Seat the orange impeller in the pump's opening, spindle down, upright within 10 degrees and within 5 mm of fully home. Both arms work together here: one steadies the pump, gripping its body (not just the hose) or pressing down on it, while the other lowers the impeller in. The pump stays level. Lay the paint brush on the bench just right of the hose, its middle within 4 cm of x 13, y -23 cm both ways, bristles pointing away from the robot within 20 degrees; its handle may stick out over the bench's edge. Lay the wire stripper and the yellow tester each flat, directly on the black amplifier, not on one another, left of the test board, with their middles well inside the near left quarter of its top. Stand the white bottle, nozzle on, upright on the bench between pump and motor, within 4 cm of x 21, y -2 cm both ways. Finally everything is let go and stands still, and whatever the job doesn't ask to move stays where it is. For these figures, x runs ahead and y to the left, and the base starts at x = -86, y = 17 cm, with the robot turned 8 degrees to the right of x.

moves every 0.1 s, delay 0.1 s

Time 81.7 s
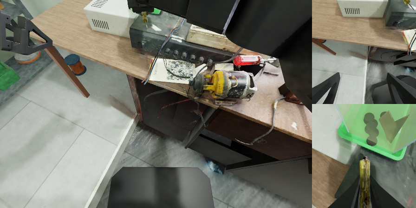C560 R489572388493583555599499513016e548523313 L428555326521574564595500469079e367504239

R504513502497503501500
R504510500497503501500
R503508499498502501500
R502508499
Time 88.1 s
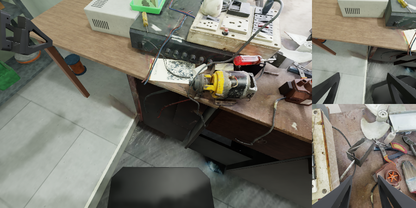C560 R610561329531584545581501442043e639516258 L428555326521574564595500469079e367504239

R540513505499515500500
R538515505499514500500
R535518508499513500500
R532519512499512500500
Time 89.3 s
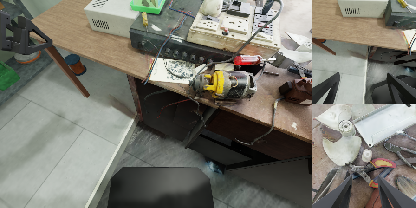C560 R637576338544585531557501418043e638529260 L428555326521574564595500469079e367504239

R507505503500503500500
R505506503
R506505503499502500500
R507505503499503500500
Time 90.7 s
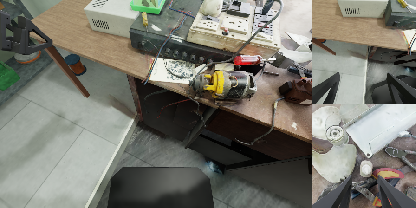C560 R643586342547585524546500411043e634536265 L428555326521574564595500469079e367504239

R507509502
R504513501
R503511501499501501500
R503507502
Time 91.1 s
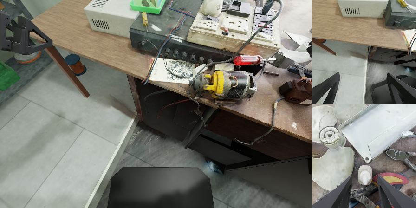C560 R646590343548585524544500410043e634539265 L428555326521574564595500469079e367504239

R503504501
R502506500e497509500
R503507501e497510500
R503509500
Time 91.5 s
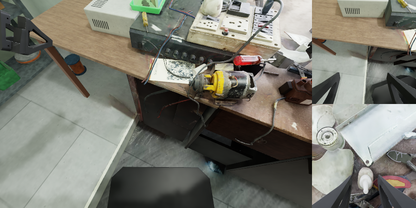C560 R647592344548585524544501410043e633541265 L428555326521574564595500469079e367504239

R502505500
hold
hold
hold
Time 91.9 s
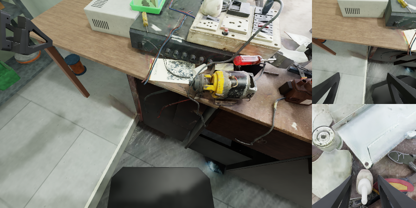C560 R648593344548585523543501410043e632543265 L428555326521574564595500469079e367504239

hold
R499500500500501500495
R499500500500501500495
R500500501500500500492
R501499500500500500492
R501499499500500500492
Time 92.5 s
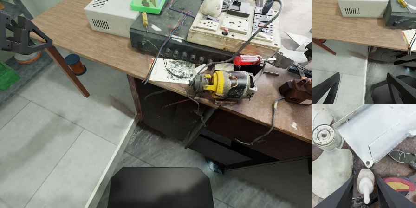C560 R647594344547585523543501410034e632543265 L428555326521574564595500469079e367504239

R501499500500500499492
R501499500500500500492
R500499500500500500492
R501498500500500500492
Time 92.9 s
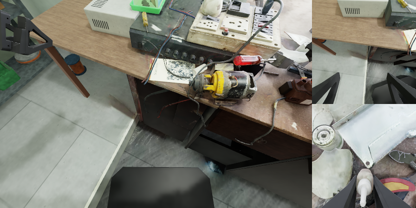C560 R647594344547585523543500410025e632543265 L428555326521574564595500469079e367504239

R500499500500500500495
R501498500500500499495
R500488500500500499506
R499477501
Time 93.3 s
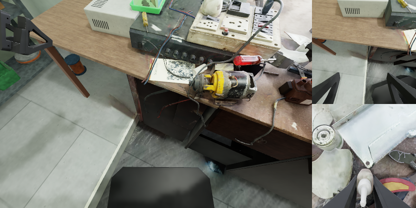C560 R647594344547585522543500410024e632542265 L428555326521574564595500469079e367504239

R499462502501498498500
R500450501502497498500
R494450494503491497500
R486456489502486497500
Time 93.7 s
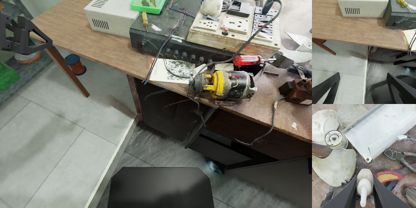C560 R645581344545586523544501410024e634534265 L428555326521574564595500469079e367504239

R479472482501481498500
R476480481502478498500
R473490476501478499500
R473496474500478499500e513500466
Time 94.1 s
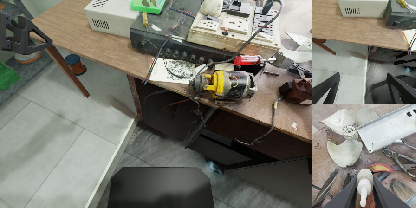C560 R638571338540585535565501424024e640527256 L428555326521574564595500469079e367504239

R469497477500478500500e510501470
R469496480501479500500
R465495483501479500500
R464495484501480499500
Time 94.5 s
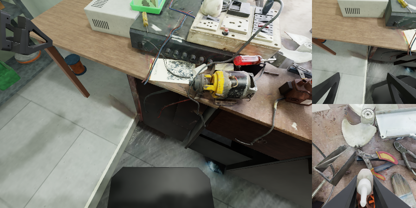C560 R626571331528585545585500447024e643527245 L428555326521574564595500469079e367504239

R475497488500487500500
R476498488500486500500
R471497488501482499500
R479498488500488499500
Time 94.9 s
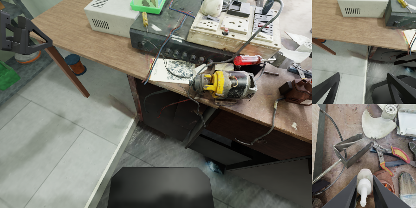C560 R615571328517585550595500467024e644526242 L428555326521574564595500469079e367504239

R476502489500490500500
R470507488500487500500
R471508487499488500500
R474516489499491500500
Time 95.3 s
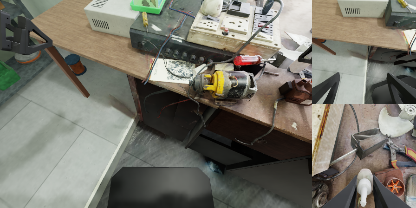C560 R605572325509584553598500482024e644526241 L428555326521574564595500469079e367504240

R473525491499492500500
R470531489498492500500
R475530492498493501500
R486526493498496501500
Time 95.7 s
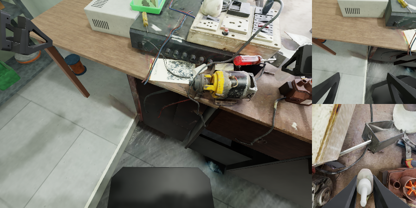C560 R598580323506584554600500490024e644529243 L428555326521574564595500469079e367504240

R493524494e497515501
R493521496e497515501
R494516499
R499506502
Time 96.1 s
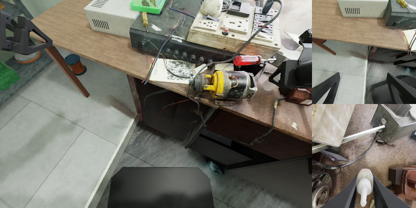C560 R594589321503585553600500493024e643534244 L428555326521574564595500469079e367504240

R501506501
R500507501
R499509501
R498509500
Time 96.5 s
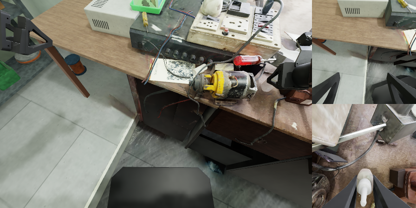C560 R595590322504585553600500493024e643535244 L428555326521574564595500469079e367504240

R498509500
R499508500
R499506500
R499504500
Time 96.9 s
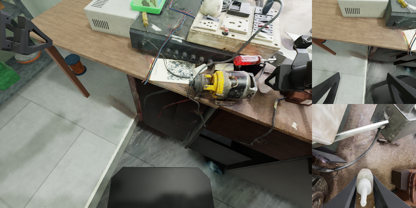C560 R595592322504585553600500493024e642536244 L428555326521574564595500469079e367504240

R499503499
R499503499
R499503499
R499502500
hold
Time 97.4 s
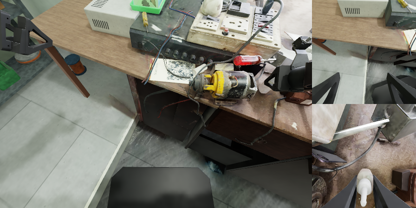C560 R595593322504585553600500493024e642537244 L428555326521574564595500469079e367504240

hold
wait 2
R499500500500499500522
R500500500500499500522
R501500500500500500513
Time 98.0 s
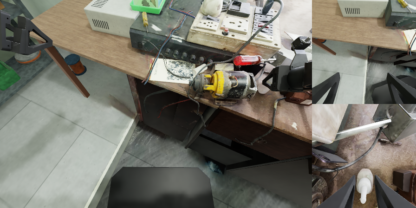C560 R594593322503585553600500494038e642537244 L428555326521574564595500469079e367504240

hold
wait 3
R500483492500499500500
R500467485
R505450486502494499500
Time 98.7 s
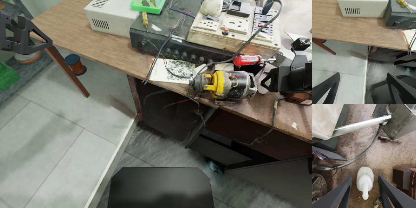C560 R594592320503586550600500493045e643535243 L428555326521574564595500469079e367504239

R508441493503489499500
R524454500501490498500
R533469506500490497500
R542481509498494496500
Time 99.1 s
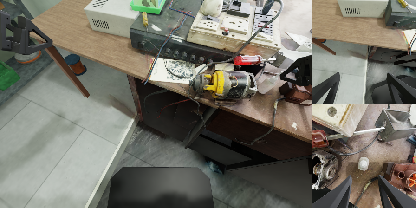C560 R597578315494587548599500512045e646522234 L428555326521574564595500469079e367504240

R547484513498496497500
R545485514498494497500
R549487514498495496500
R538487512500498497500
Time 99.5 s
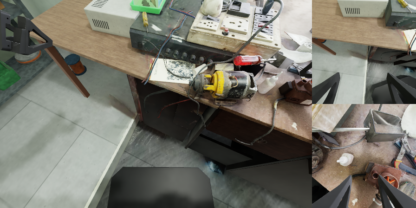C560 R610575318490591541596498527045e646516229 L428555326521574564595500469079e367504240

R538491512500498497500
R537495513499493497500
R546497517499495496500
R531496515
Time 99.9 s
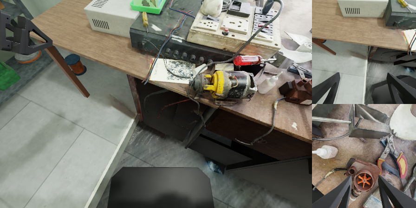C560 R624576320490593535593496537045e646515229 L428555326521574564595500469079e367504240

R526500516501498498500
R528503515499492497500
R534504519499494498500
R528501516500497498500
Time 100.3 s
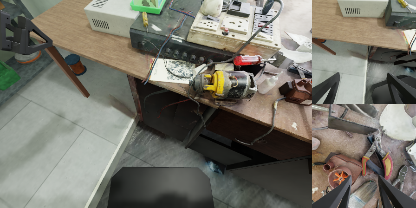C560 R634579323490595530588494547045e646519232 L428555326521574564595500469079e367504240

R525499514501499498500e498514512
R521499512501497498500e497513512
R517502511500497500500
R515504508
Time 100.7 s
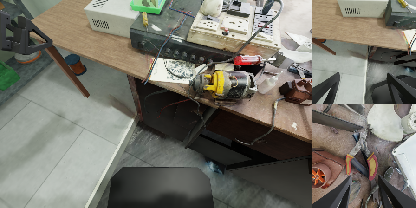C560 R643581327492595529585492553045e645524237 L428555326521574564595500469079e367504239

R512498510501499500500
R509497507501498499500
R508498507501499499500
R506498507500498499500
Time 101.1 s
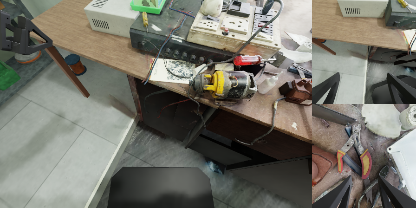C560 R648582328492596527583492555045e644527241 L428555326521574564595500469079e367504239

R506498507
R506499507501499500500
R505499505
R501497505
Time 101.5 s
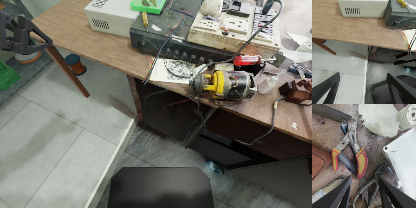C560 R651583329492596526582492557045e644527243 L428555326521574564595500469079e367504239

R499497504
R498497503
R498497503
R498497503
R498497503
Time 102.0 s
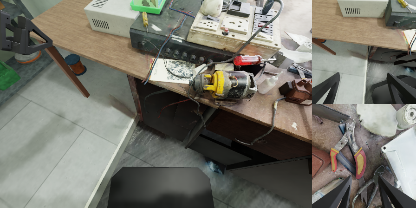C560 R651583330492596526582492556045e644528244 L428555326521574564595500469079e367504239

R499498502
hold
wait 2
R497512503
R495521505
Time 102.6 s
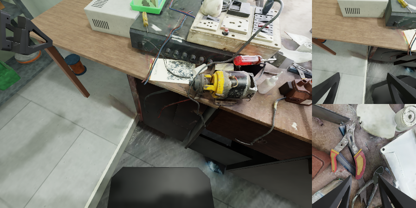C560 R651583331492596527582490557045e644528244 L428555326521574564595500469079e367504239

R493526503
R497522498497501500500
R501519496497501500500
R501516498
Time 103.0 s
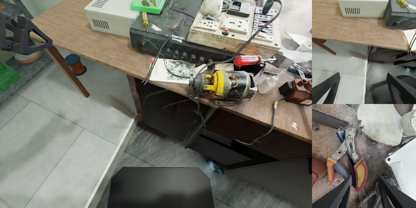C560 R649589333492596528581490557045e642531247 L428555326521574564595500469079e367504239

R500517497
R499516497
R500515496
R501512496
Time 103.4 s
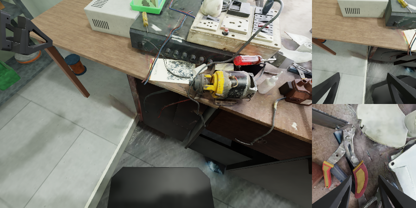C560 R648593334492596528581490557045e642532248 L428555326521574564595500469079e367504239

R501512496
R501512497
R500513497
R500511495
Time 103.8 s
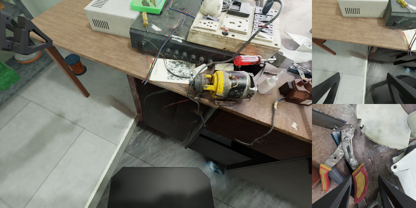C560 R648595335492596528581490557045e642533249 L428555326521574564595500469079e367504239

R501509495
R502507495
R502506495
R502506495
R502506495
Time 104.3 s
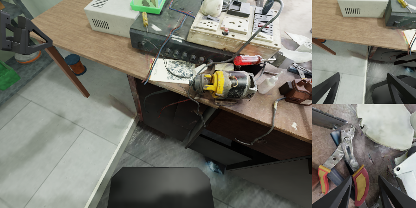C560 R648596335492596528581490557045e641533249 L428555326521574564595500469079e367504239

R502504496
R501502498
hold
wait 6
R501501499500501500460
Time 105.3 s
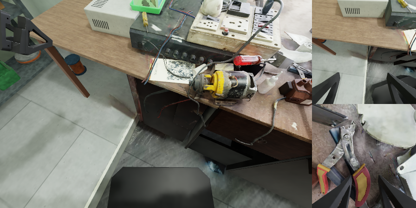C560 R648597334492596527582491557045e641534249 L428555326521574564595500469079e367504239

R501501499500501500460
R501500498499500499470
R501500498499500499471
R500500498499500499471
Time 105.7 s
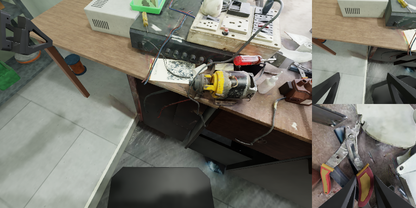C560 R648597334492596527582491556029e641534249 L428555326521574564595500469079e367504239

R500500499500500499471
R502486498
R505471497
R502451499
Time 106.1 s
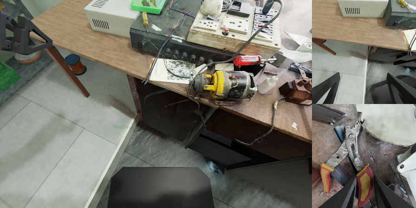C560 R648597333492597524583493556029e642533248 L428555326521574564595500469079e367504239

R500432502504499500490
R486429499507498500490
R475436494509499501490
R460444487511497503490
